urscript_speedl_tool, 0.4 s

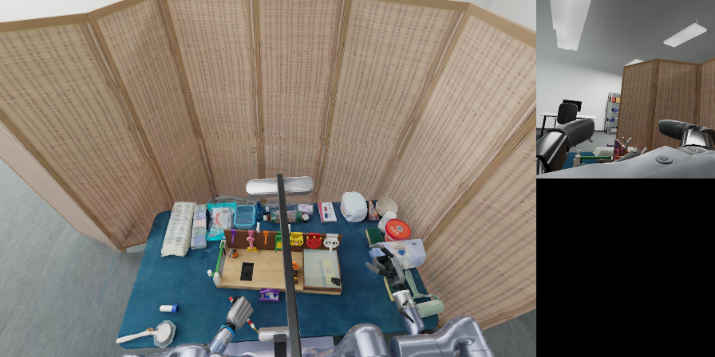R 361 903 447, -84 -45 30, 39 -11 92, 62, tips -15 88 131, -23 143 135, -28 81 85, -45 82 78, -63 85 73. L -150 1184 348, -18 92 36, 72 -12 68, 12, tips -6 95 114, 14 113 143, 16 84 79, 34 90 74, 51 88 66. Camera 1252, -2 73 69, 100 2 0

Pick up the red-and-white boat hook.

speedl(in_tool([-0.049, -0.026, 0.044, 0.29, -0.11, -0.29]), a=5) # right
rq_move(89) # right
set_thumb([0.000, 0.000, 0.000]) # right
set_index([0.000, 0.000, 0.000]) # right
set_middle([0.000, 0.000, 0.000]) # right
set_ring([0.000, 0.000, 0.000]) # right
set_little([0.000, 0.000, 0.000]) # right
speedl(in_tool([-0.012, 0.057, -0.091, -0.37, -0.11, 0.11]), a=5) # left
rq_move(255) # left
set_thumb([0.000, 0.000, 0.000]) # left
set_index([0.000, 0.000, 0.000]) # left
set_middle([0.000, 0.000, 0.000]) # left
set_ring([0.000, 0.000, 0.000]) # left
set_little([0.000, 0.000, 0.000]) # left
